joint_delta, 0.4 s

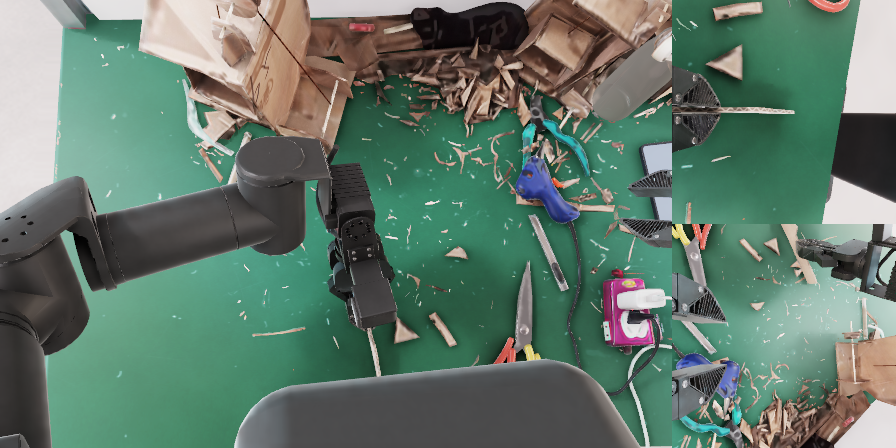R joints -29 -113 64 -121 -52 -8 38, 309 -333 220, 22 61 -76, 94 -34 0, 39. L joints -49 26 -88 -94 -12 -12 -81, 180 -14 32, -54 -11 -83, -21 98 0, 7. Camera 155 32 870, 20 0 -98, -1 -100 0

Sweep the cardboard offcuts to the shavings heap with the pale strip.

R500500500500500500500501 L517496513471492583521498
